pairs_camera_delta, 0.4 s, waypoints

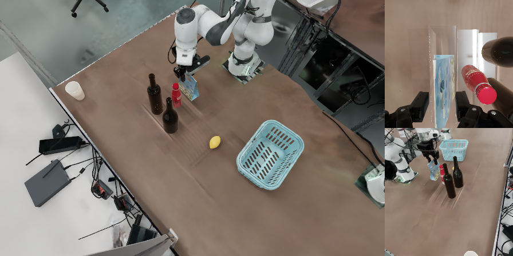R -25 -258 1174, 0 39 92, -78 58 -25, 39. Camera 1268, 0 -39 -92

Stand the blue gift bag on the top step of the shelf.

position x=-1 y=+0 z=+0 rotation rx=+0.2 ry=-0.1 rz=+0.0 grip=+26
